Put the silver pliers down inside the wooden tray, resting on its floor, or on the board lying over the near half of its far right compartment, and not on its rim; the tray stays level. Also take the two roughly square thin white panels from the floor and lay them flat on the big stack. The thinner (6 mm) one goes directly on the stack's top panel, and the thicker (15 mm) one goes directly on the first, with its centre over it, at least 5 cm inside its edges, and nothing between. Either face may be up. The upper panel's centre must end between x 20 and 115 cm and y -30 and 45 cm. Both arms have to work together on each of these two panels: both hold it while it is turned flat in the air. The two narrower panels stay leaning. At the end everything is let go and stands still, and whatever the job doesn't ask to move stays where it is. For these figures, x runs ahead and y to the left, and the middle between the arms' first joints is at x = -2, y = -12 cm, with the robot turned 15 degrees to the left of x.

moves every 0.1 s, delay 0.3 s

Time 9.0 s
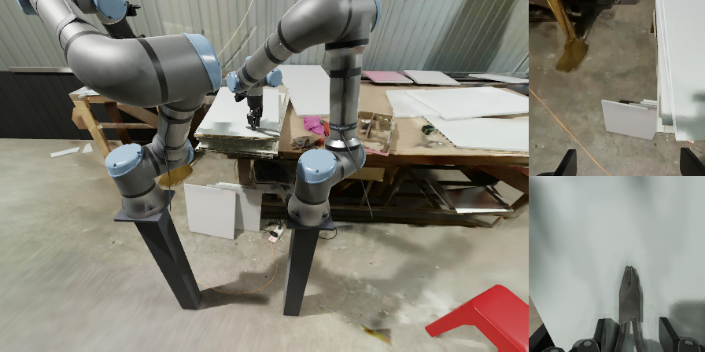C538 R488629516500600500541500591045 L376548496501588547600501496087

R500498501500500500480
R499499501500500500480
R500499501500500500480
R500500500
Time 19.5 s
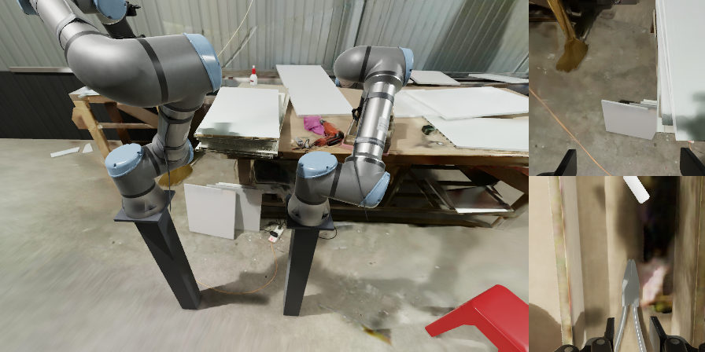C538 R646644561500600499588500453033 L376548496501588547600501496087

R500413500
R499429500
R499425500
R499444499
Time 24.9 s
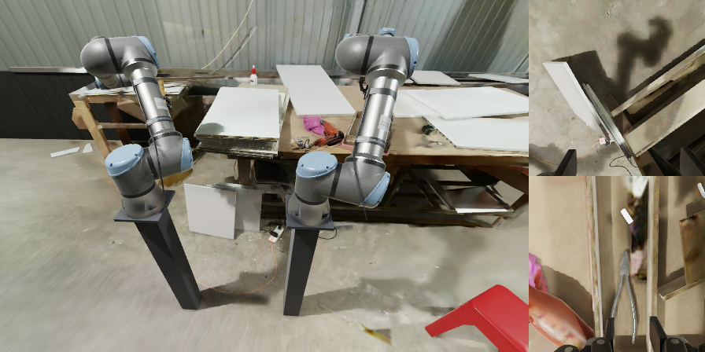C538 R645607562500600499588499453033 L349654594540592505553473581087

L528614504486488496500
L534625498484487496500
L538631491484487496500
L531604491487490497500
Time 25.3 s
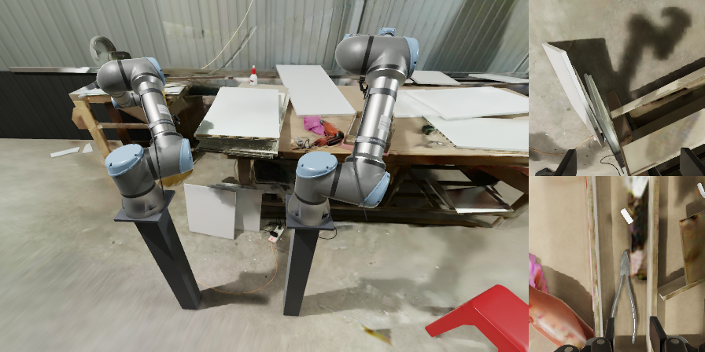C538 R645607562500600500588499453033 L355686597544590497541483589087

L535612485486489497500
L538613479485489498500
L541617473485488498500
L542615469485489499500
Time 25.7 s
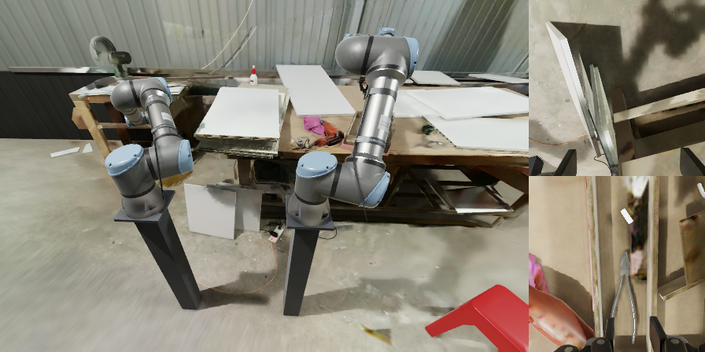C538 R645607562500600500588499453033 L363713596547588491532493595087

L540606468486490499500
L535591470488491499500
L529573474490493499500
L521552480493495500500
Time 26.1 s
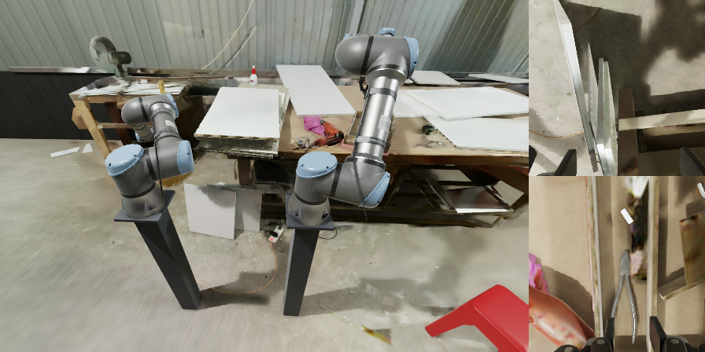C538 R645607562500600500588499453033 L372741589549586484523505597087

L514533486495497500500
L508519492497498500500
L505510496
L503505498
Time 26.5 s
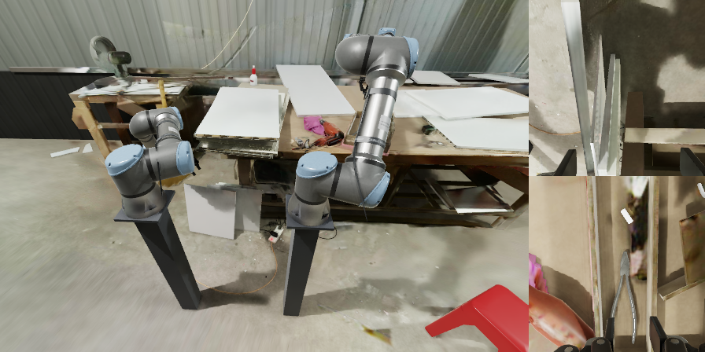C538 R645607562500600500588499453033 L378757583550584480517512598087

L502503499
L502502499
L501501499
hold
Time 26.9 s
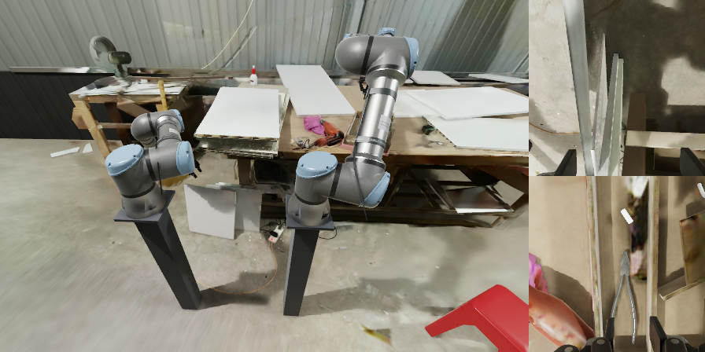C538 R645607562500600500588499453033 L379759582550584480517514598087

hold
hold
L502506500500500500460
L504512500500501500460
L505517501499501500460
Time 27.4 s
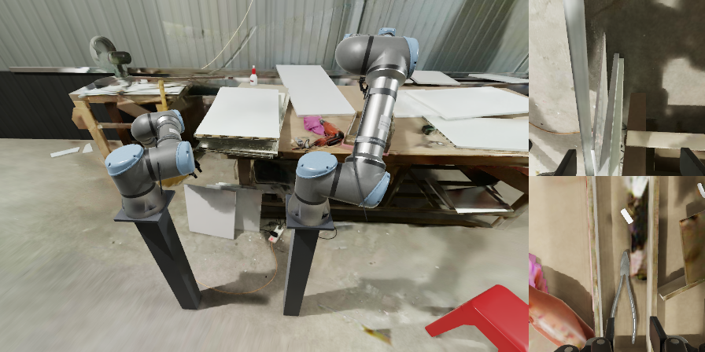C538 R645607562500600500588499453033 L379759582550584480516514598087

L506520501
L506522501499501500460
L507523501499501500467
L506522501499501500480
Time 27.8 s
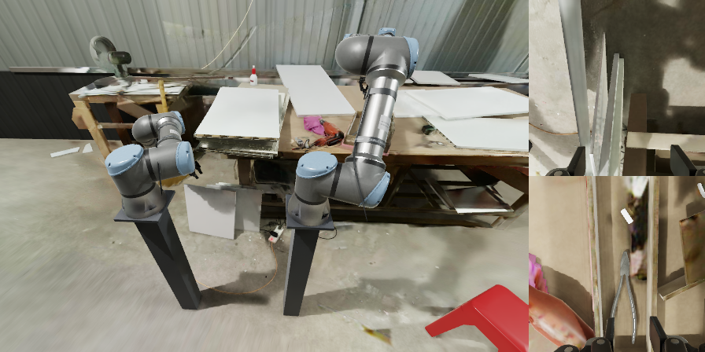C538 R645607562500600500588499453033 L380762582550584479517514598067

L507522500499501501480
L507522500499500501490
L507522499
L507523499
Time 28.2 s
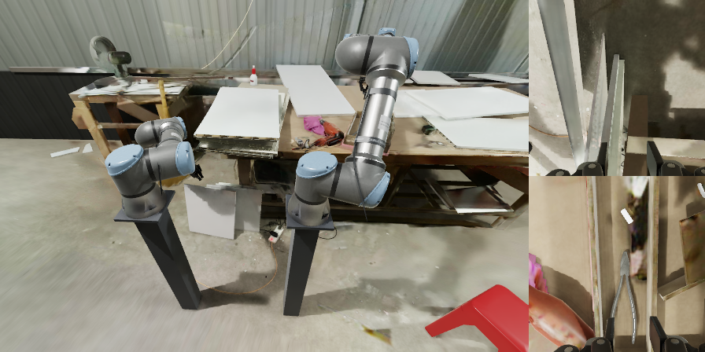C538 R645607562500600500588499453033 L382767582550584478518515597033

L507523498
L507523498
L507523498
L506520499
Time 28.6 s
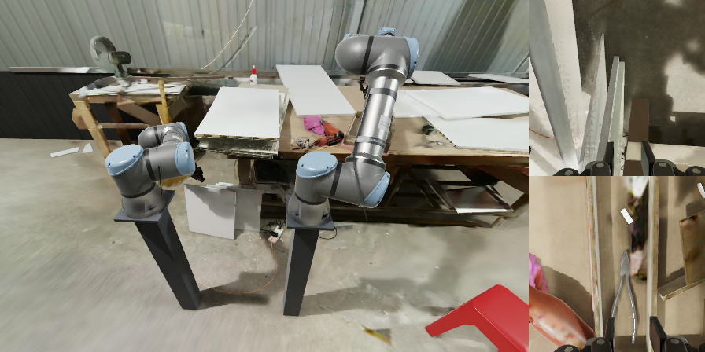C538 R645607562500600500588499453033 L384772582550584477518516597027

L505520496
L504519493
L503519490
L502516491
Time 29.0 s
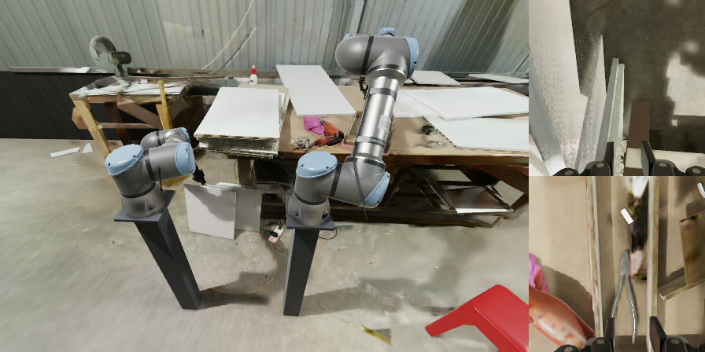C538 R645607562500600500588499453033 L386778581550584477517516597027

L501510488
L499505484
L498500480
L496494480
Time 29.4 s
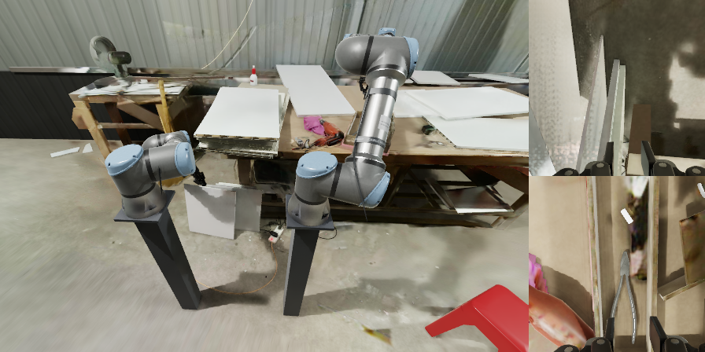C538 R645607562500600500588499453033 L386783579550584477517516597027

L496493483
L496491482
L497489483
L497488482
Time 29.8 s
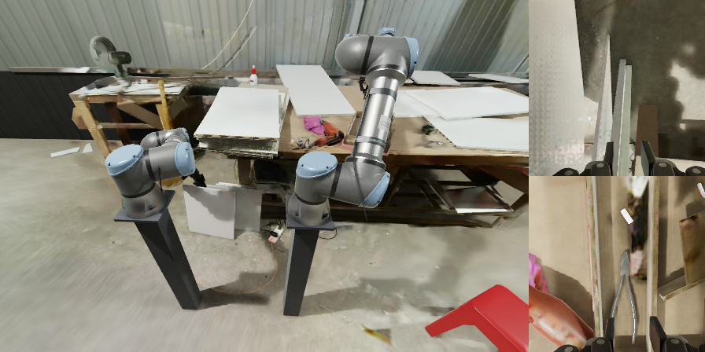C538 R645607562500600500588499453033 L387783574550584477517516597027

L497488484
L503490487
L508492490
L513493493
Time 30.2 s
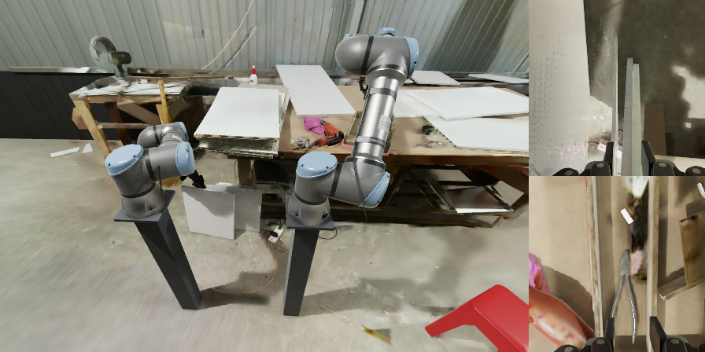C538 R645607562500600500588499453033 L386781569550584477517516597027

L516495496
L518496498
L517496499
L516497500
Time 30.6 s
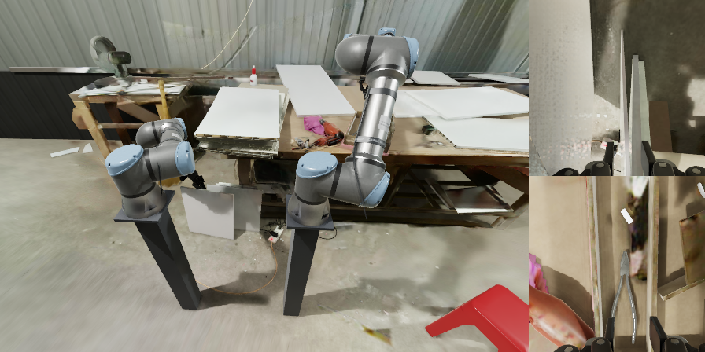C538 R645607562500600500588499453033 L389780566550584477517516597027

L515497500
L513497500
L512497501
L510497501
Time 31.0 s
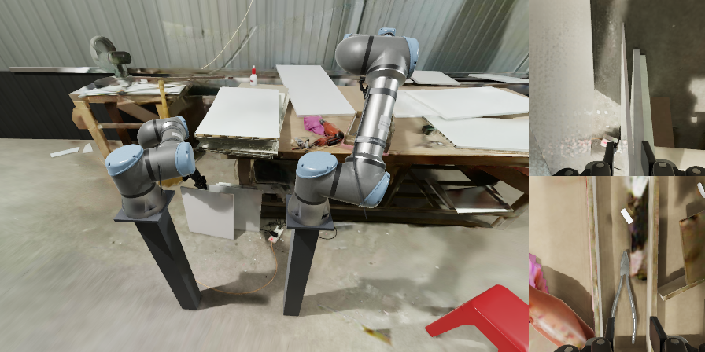C538 R645607562500600500588499453033 L392780565550584477517516597027

L509497501
L508498501
L507498501
L506498502
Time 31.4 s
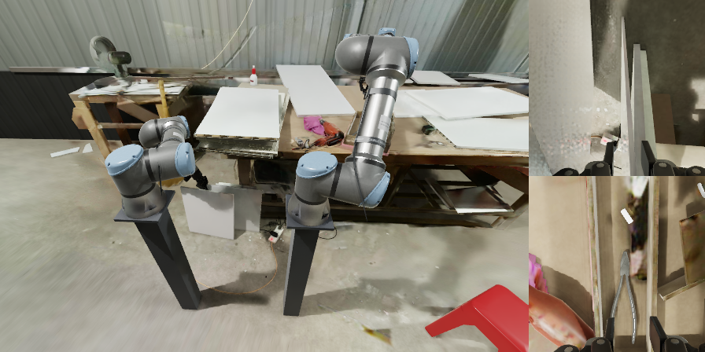C538 R645607562500600499588499453033 L396780565550584477517516597027

L506497502
L505497502
L505497502
L504498502
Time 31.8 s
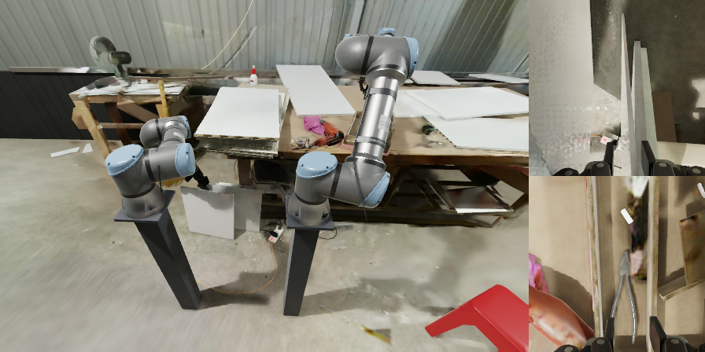C538 R645607562500600499588499453033 L398780564550584477517516597027

L504498502
L503498502
L503498502
L503498502
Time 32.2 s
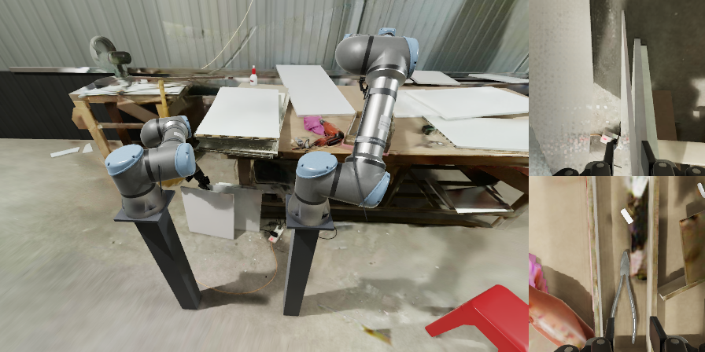C538 R645607562500600499588499453033 L399780564550584477517516597027

L503498502
L503498502
L503498502
L503498502
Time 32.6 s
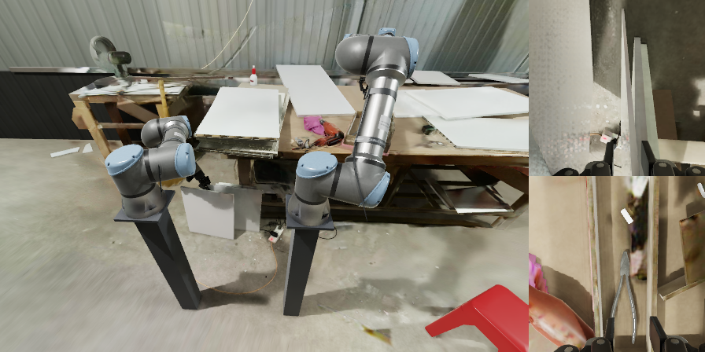C538 R645607562500600499588499453033 L400780564550584477517516597027

L503497502
L502497502
L501497502501500500473
L500497502501500500473
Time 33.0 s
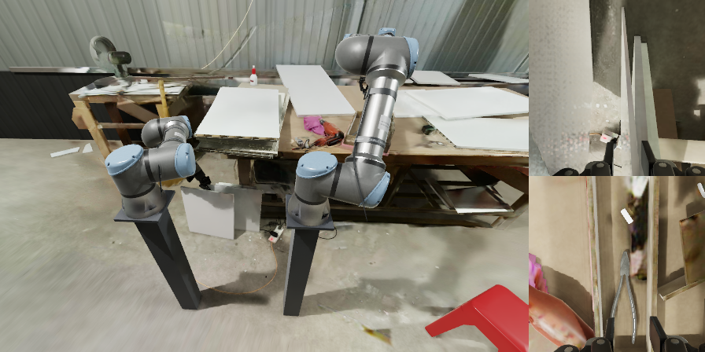C538 R645607562500600499588499453033 L401780564550584477517516597027

L500497503501500500473
L499498503
L499498502501500500486
L499499501500500500493
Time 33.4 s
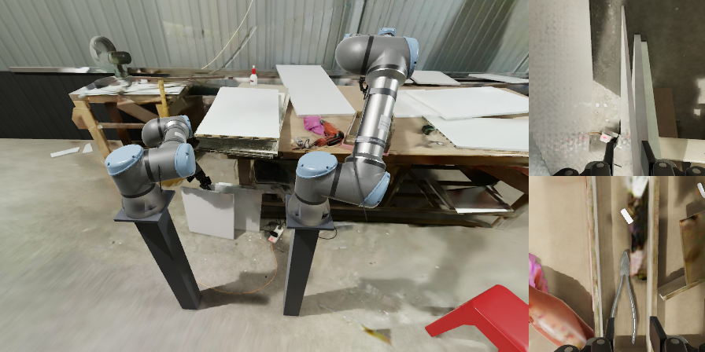C538 R645607562500600499588499453033 L402780564550584477517516597014

L499499501500500500493
L500500501500500500493
hold
hold
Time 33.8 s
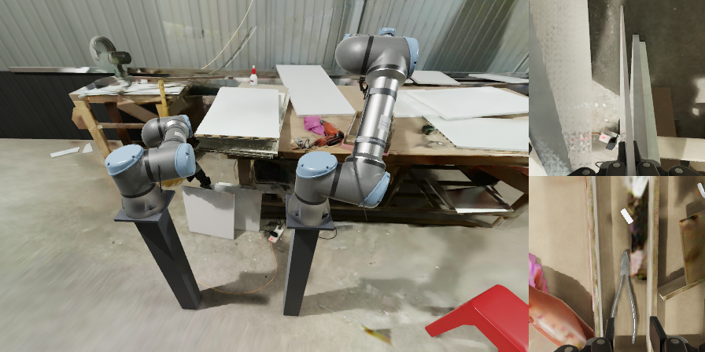C538 R645607562500600499588499453033 L402779564550584478517516597006

hold
hold
hold
hold
L500501498
L500501498
L500501498
L500501498
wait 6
L496496498502502500493
L492491496503503501493
L485484498504503501493
L477476502504504502493
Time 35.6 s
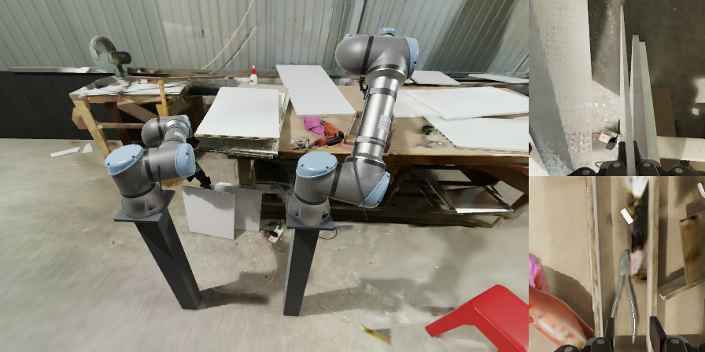C538 R645607562500600499588499453033 L401779564550584478518516597006

L470467508504503503493
L464461511504503503493
L459456514503503504493
L455452517503503504493
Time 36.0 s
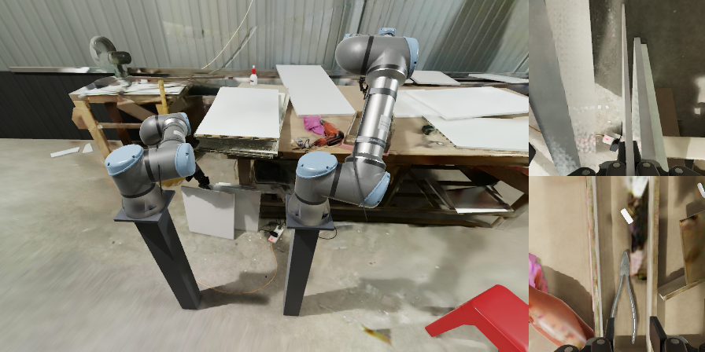C538 R645607562500600499588499453033 L398776563548585478520513597006

L451448519503503505493
L448445521502503505493
L444439524502503506493
L440435527502503506493
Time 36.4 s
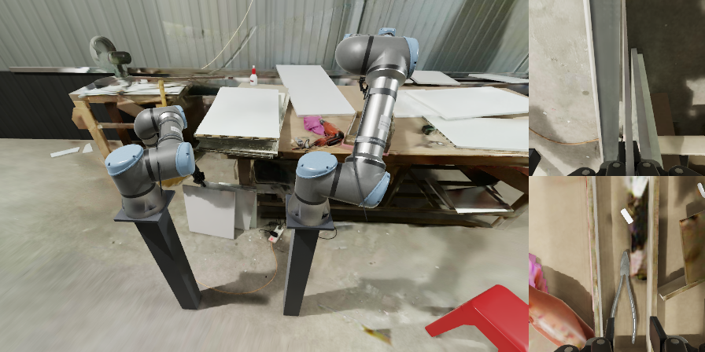C538 R645607562500600499588499453033 L388767566545587479522512597006

L452448522502503505493
L450445524503503506493
L448443526503503506493
L442437530504503508493
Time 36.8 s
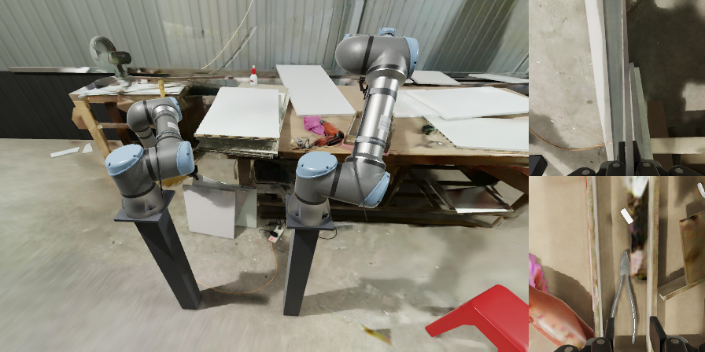C538 R645607562500600499588499453033 L377755570541589479524512596006

L453448525503503506493
L451445526504503507493
L449442527505503508493
L444436530506503509493
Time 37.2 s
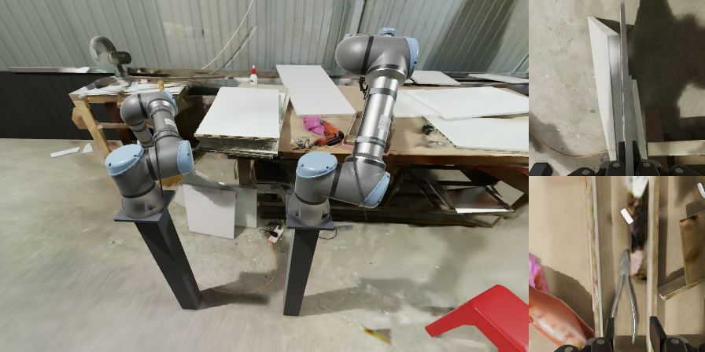C538 R645607562500600499588499453033 L364741576536591480526511596007

L455447525505502508493
L453442525506502509493
L452438524506502509493
L448430523508502510493
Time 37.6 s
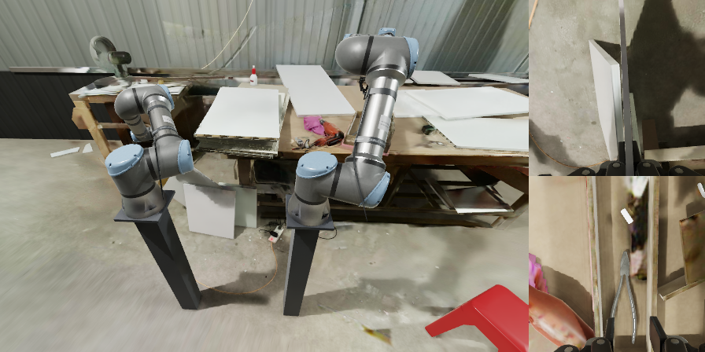C538 R645607562500600499588499453033 L354730581530594482528509596006

L457441518507501508493
L456437516507500508493
L456433511507499508493
L453425508508498508493
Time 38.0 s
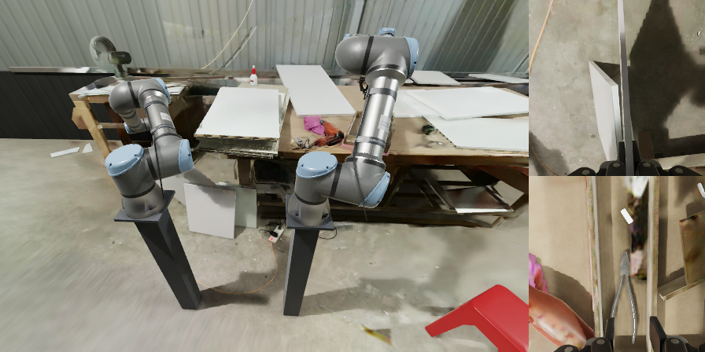C538 R645607562500600499588499453033 L341715587523596487529507595006

L462438505506499506493
L462433500507498506493
L462429495507497506493
L461421488507496506493
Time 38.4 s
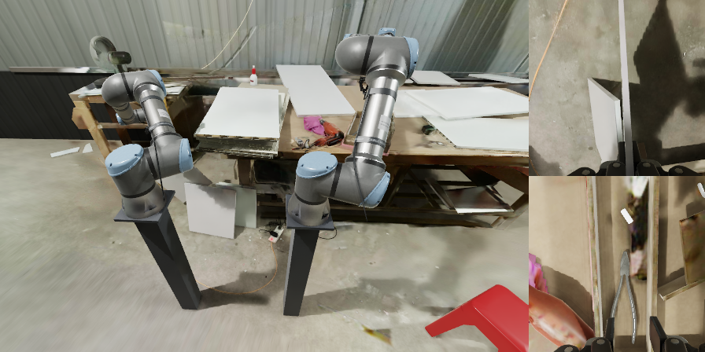C538 R645607562500600499588499453033 L332702589518598491528504596006

L469436489505497505493
L469432485505496505493
L469430478505496505493
L467423472505495505493
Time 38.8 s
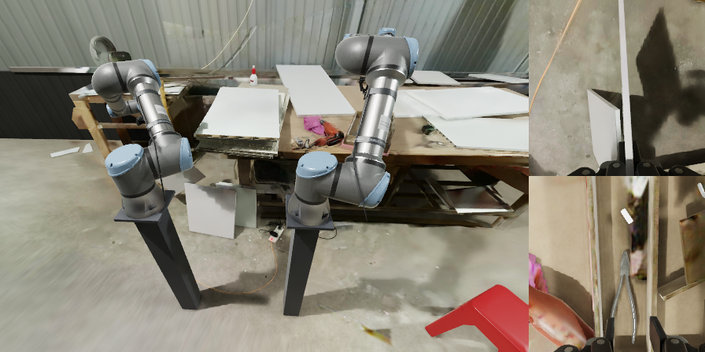C538 R645607562500600499588499453033 L323687588513599496526500597006

L474437476504496504493
L475435470504495504493
L476434465503495504493
L476428457503494505493
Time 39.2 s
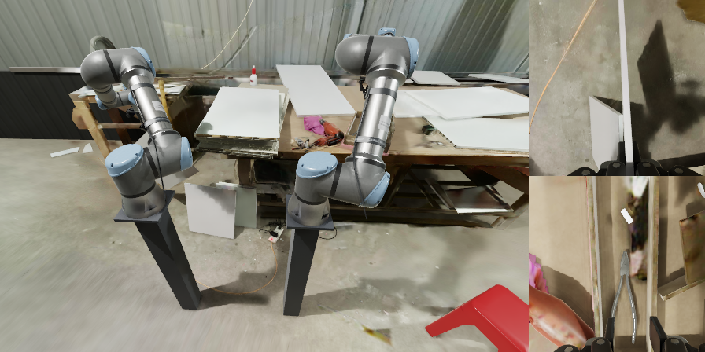C538 R645607562500600499588499453033 L315669582509600501522497597006

L481442465502495504493
L482439460502495504493
L486437456502494504493
L487431449501494505493
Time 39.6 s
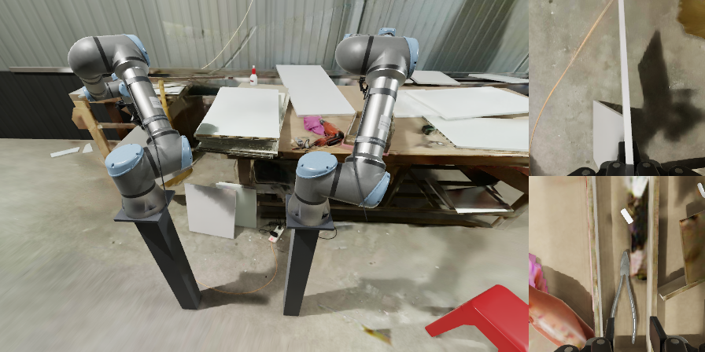C538 R645607562500600499588499453033 L309654573506600503518496598006

L491444458501495504493
L494441455501494504493
L497439452501494504493
L502432447501493504493
